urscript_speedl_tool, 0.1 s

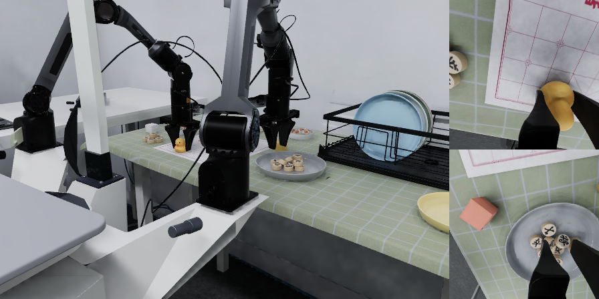R 140 305 1012, 1 100 0, 79 0 62, 36. L -128 353 1150, 0 100 0, 87 0 -49, 38. Camera 372, 0 30 95, 100 0 0

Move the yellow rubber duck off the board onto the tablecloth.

speedl(in_tool([0.049, 0.001, 0.017, -0.04, 0.01, -0.34]), a=5) # right
rq_move(166) # right
speedl(in_tool([0.007, -0.019, -0.112, 0.00, 0.00, 0.00]), a=5) # left
rq_move(176) # left
